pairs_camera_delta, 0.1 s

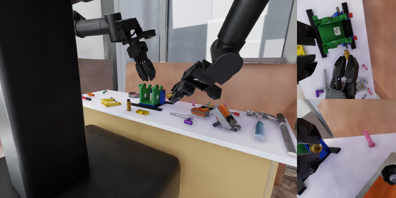R 120 -18 770, -32 29 90, -34 85 -40, 19. L 0 -98 720, 37 89 27, 62 -2 -78, 20. Camera 231, 0 -97 -25

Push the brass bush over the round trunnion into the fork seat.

R: position x=+3 y=+0 z=+5 rotation rx=-0.2 ry=+1.2 rz=+3.2 grip=-19 | L: position x=+0 y=+0 z=+0 rotation rx=-0.1 ry=+0.0 rz=+0.0 grip=+1
